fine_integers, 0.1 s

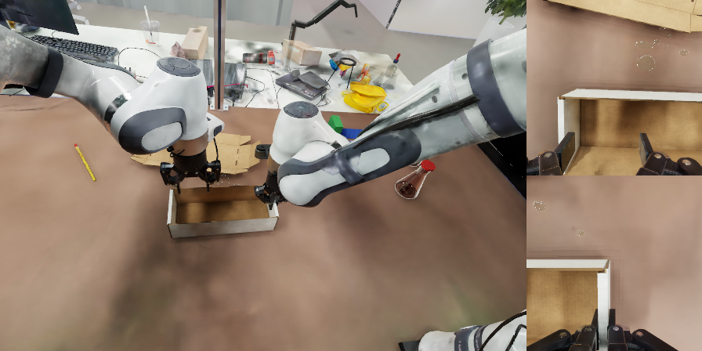R 422 -153 69, 1 0 -100, 6 -100 0, 10. L 430 75 140, 3 1 -100, 9 -100 -1, 70. Camera 3 2 717, 63 -16 -76, -9 -99 13
42177,-15292,6888,31380,961,85,967,43020,7465,14019,-31312,-1358,-435,6961

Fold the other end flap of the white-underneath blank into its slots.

39524,-15970,8025,31343,539,-41,38,41611,11791,16487,-31383,-1048,-40,7000
